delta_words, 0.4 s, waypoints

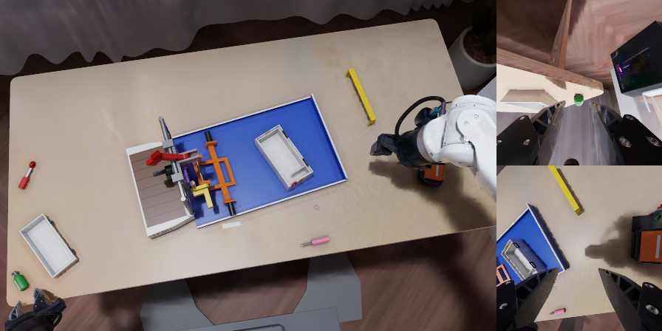R 313 882 307, -25 95 17, 93 28 -24, 66. L -488 964 11, -50 63 59, -76 0 -65, 37. Camera 999, 0 95 32, 100 0 0

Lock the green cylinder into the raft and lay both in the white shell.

R right 145 down 41 away 22 tipnear 12 ccw 2 tipright 14 L left 1 up 1 away 2 tipaway 0 open 1
